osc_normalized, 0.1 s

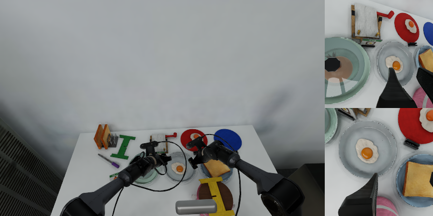R 330 -131 138, 31 11 -94, 47 -88 6, 90. L 328 60 166, 52 -37 -77, -10 -92 38, 41. Camera -101 59 959, 70 -2 -71, -5 -100 -2

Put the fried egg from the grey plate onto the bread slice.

[0.005, 0.035, -0.025, -0.007, 0.012, 0.020, -0.78, 0.012, 0.045, 0.002, 0.006, -0.028, 0.011, 0.22]
